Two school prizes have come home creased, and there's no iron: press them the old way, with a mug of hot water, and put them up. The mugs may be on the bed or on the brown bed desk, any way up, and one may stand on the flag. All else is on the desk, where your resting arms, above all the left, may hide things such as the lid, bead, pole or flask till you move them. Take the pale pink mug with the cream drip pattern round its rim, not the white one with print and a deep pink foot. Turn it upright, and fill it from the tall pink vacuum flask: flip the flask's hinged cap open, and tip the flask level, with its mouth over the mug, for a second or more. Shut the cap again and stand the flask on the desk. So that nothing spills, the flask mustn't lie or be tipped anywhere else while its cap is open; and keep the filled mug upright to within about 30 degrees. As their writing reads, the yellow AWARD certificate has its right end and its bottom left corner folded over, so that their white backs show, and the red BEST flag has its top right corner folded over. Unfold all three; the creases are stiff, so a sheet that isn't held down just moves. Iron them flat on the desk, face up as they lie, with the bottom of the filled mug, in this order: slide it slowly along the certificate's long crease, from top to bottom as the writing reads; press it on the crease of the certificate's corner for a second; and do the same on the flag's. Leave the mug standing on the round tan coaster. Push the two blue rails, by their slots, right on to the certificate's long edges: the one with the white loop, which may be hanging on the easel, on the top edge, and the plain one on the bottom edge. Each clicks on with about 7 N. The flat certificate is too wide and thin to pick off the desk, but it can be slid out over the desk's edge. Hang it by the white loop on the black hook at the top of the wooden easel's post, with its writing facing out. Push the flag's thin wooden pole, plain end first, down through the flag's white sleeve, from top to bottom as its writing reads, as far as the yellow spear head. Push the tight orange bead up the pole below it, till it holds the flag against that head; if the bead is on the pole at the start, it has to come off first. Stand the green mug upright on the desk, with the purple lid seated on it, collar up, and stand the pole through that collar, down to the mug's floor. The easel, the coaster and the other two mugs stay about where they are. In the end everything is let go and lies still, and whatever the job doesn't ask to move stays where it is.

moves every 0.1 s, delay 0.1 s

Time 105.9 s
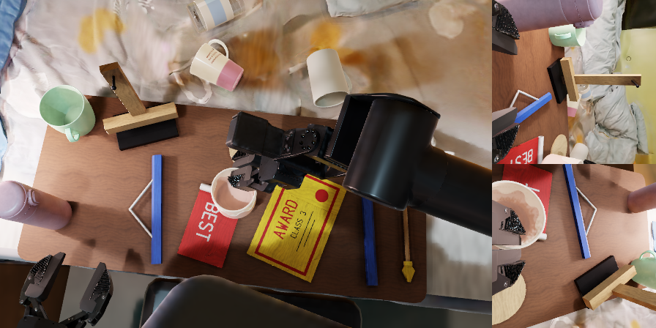C574 R492685298443582510517500598005e597620256 L428687261523530593597499476065e415604151

R508498525 L524502510495498500500
R509498525501502500496 L514504517495497500495
R509499529500502500496 L511509527493495500495e490514510
R512499537501503500496 L515507534494495500500e489521514
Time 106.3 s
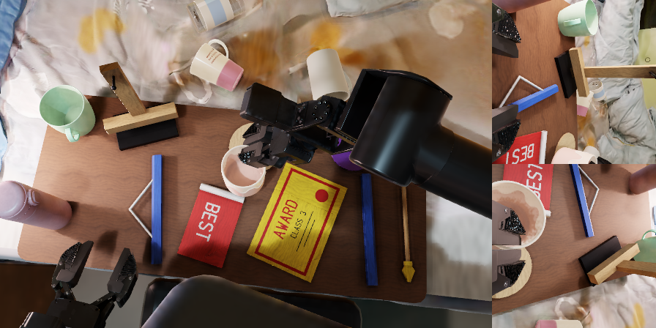C574 R498685311444582512521500598005e597616258 L438691267517542589598498482058e415604151

R507497525 L513504523496498500500
R506500521500502500496 L510503524497497500500
R506503523 L508508530494495500500
R508504528501502500496 L510506537494495499500
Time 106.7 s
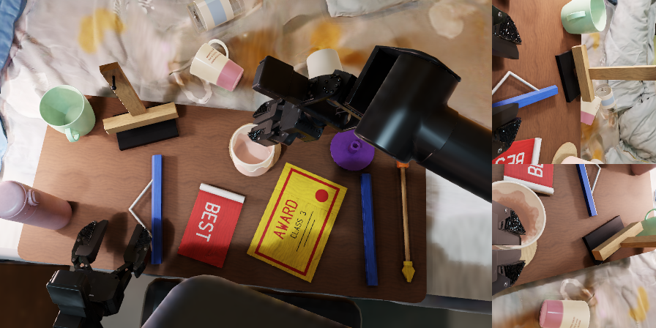C574 R502686322445582513524500597005e596615260 L442695278511549586599498489055e413612156

R506502520 L508502526497497500500e497524517
R501504508 L508503526497497500493e497525520
R498508503 L509509529494496500493
R498510501 L510505536495496500494
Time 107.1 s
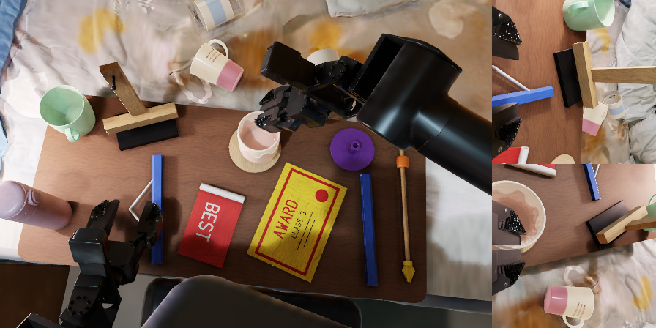C574 R505689328445582515525499597005e595614261 L445699288505557582600498495052e414624163

R498508500 L508502527497497500500
R498502500500500500524 L506501522497497500495
R499501500500500500524 L506504519496497500500
R499501500500500500520 L506502520498498500500e499517523
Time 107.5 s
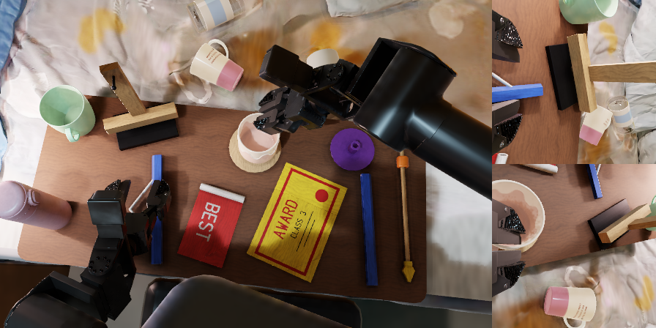C574 R504691328445582515525499597008e594615261 L447701297501562579600499500047e417634172

R499499500500500500509 L504503515498498500500e496512520
R498499500 L503504511
R498499500 L503503509498499500500
R498498500 L502503507
